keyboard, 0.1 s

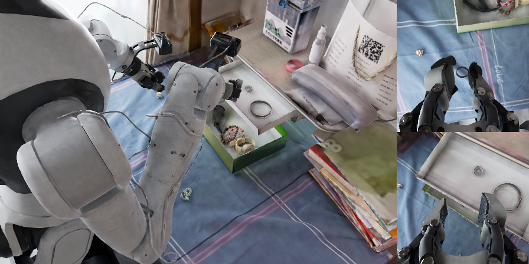R 84 646 702, 36 62 70, 89 0 -46, 47. L -109 730 795, 56 80 23, 39 -1 -92, 17. Camera 920, 1 77 64, 100 -1 0

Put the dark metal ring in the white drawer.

R> a6 f1 s6 L> d6 r11 w2 i1 l1 x17
